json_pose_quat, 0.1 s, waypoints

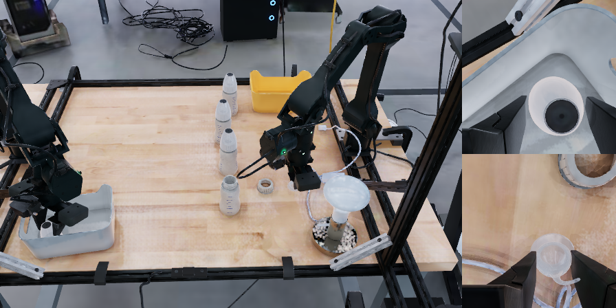R -135 -266 33, 0 -2 -100, 98 21 0, 23. L -285 308 53, -28 18 -94, 49 87 2, 40. Camera -873 -73 813, 74 -3 -68, -3 -100 1
{"right": {"position": [-0.135, -0.266, 0.033], "rotation": [0.005, 0.627, 0.779, -0.006], "gripper": 0.023}, "left": {"position": [-0.285, 0.308, 0.053], "rotation": [0.162, -0.247, -0.954, -0.053], "gripper": 0.040}}

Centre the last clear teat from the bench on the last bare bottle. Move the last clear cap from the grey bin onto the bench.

{"right": {"position": [-0.136, -0.266, 0.038], "rotation": [0.007, 0.623, 0.782, -0.007], "gripper": 0.015}, "left": {"position": [-0.284, 0.308, 0.059], "rotation": [0.162, -0.248, -0.954, -0.054], "gripper": 0.000}}
